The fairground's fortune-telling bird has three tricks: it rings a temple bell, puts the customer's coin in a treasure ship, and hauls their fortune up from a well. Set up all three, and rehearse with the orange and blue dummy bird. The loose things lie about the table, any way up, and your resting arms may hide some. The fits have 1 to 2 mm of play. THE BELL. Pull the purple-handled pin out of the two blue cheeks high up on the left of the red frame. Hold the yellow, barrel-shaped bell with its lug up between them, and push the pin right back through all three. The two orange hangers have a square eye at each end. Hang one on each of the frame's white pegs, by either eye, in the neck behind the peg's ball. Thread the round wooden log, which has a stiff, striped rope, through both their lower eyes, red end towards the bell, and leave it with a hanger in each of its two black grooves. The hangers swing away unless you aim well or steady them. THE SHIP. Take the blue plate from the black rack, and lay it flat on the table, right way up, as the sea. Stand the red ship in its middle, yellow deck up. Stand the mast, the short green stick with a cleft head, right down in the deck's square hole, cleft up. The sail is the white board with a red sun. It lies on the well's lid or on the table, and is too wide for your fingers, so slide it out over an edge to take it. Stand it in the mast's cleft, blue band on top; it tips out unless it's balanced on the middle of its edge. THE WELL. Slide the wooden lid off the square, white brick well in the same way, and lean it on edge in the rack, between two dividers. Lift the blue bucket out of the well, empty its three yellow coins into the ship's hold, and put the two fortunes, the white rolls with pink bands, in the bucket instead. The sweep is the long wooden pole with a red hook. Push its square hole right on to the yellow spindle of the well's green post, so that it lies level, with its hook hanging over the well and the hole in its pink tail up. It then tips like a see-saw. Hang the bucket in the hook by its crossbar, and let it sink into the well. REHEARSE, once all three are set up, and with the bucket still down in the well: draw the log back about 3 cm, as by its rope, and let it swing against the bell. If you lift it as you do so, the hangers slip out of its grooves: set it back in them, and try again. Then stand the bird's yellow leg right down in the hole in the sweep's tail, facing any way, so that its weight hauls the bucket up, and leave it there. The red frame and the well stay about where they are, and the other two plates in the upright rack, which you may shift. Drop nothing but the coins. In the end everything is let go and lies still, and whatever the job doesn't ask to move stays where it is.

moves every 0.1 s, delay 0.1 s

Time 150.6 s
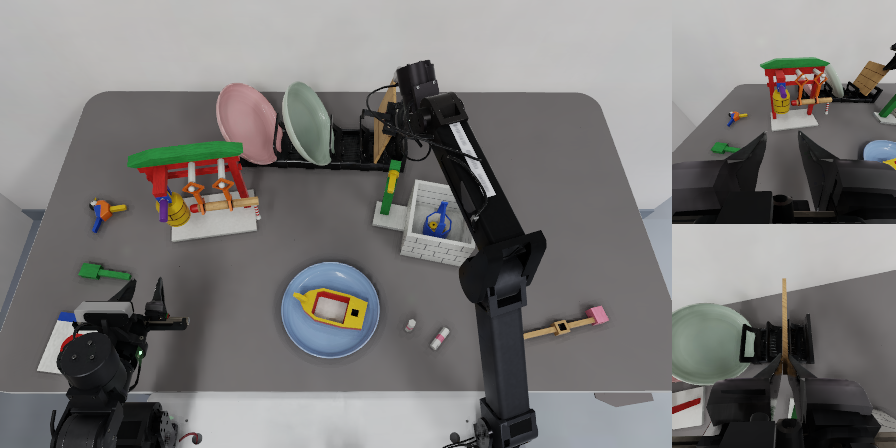C563 R530679397483579559597524495006 L420673310501534594600499500040

R500503500
hold
hold
R500502500
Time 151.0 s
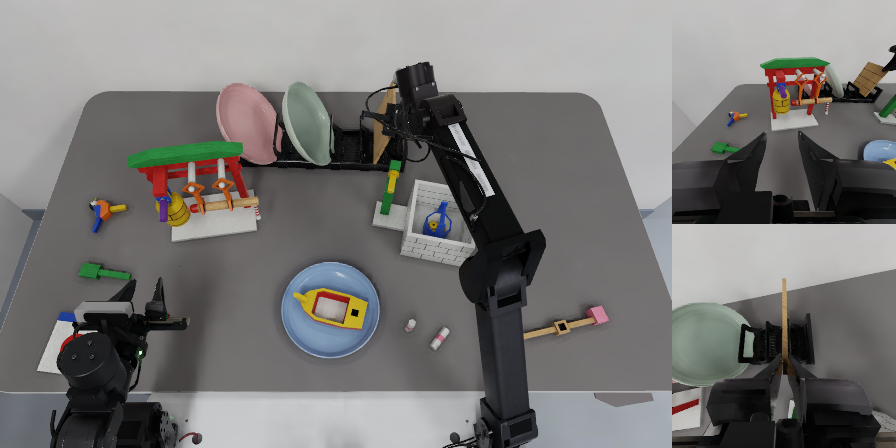C563 R530680397483579558597524495006 L420673310501534594600499500040

R499503500
R499504500
R499503500
R500504500
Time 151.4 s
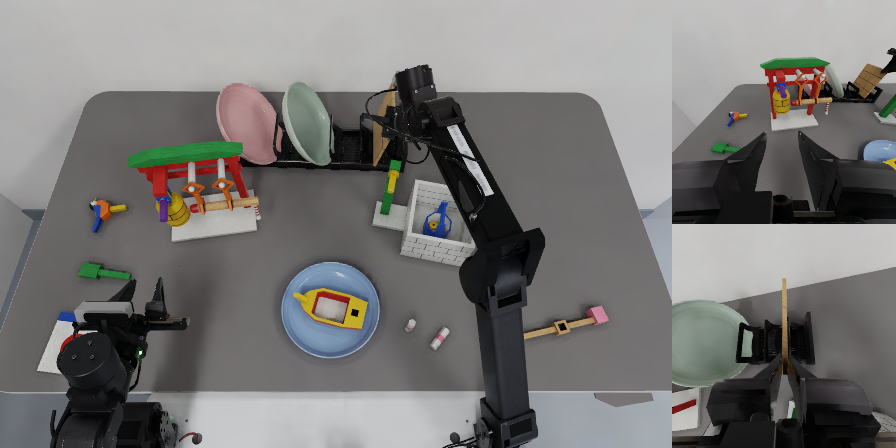C563 R530682398483580558597524495006 L420673310501534594600499500040

R500503500
R500501500
R499501500
R500502500
